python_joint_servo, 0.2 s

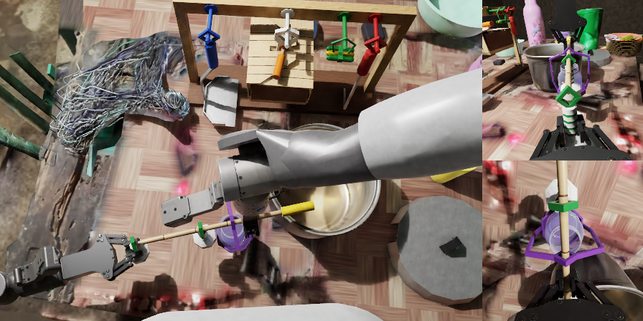R joints 105 5 -128 -101 79 50 16, 301 5 188, 0 0 -100, 98 18 0, 9. L joints 6 57 41 -69 -60 -50 -69, 260 219 144, 27 -96 -5, -96 -27 0, 17. Camera 127 20 967, 35 -1 -94, -2 -100 0
right.servo_j([1.829, 0.085, -2.237, -1.756, 1.380, 0.878, 0.283])
right.gripper.move(0.009)
left.servo_j([0.113, 1.000, 0.714, -1.198, -1.050, -0.877, -1.209])
left.gripper.move(0.017)

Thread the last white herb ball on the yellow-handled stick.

right.gripper.move(0.000)
left.servo_j([0.112, 0.996, 0.719, -1.226, -1.016, -0.867, -1.164])
left.gripper.move(0.000)
